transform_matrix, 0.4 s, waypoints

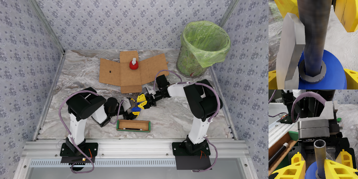R 240 -27 86, -31 93 -20, 95 30 -9, 23. L 244 -7 15, 31 -90 -32, -95 -32 0, 70. Camera -112 -1 853, 50 0 -87, 0 -100 -1
right matrix: 0.026 0.950 -0.312 0.240 0.219 0.299 0.929 -0.027 0.975 -0.092 -0.201 0.086; gripper: 0.023
left matrix: 0.103 -0.946 0.306 0.244 -0.300 -0.323 -0.898 -0.007 0.948 0.001 -0.317 0.015; gripper: 0.070

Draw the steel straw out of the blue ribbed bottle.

right matrix: -0.047 0.955 -0.292 0.243 0.205 0.295 0.933 -0.010 0.978 -0.016 -0.210 0.099; gripper: 0.025
left matrix: 0.134 -0.943 0.303 0.239 -0.364 -0.332 -0.870 0.001 0.922 0.006 -0.388 -0.012; gripper: 0.059
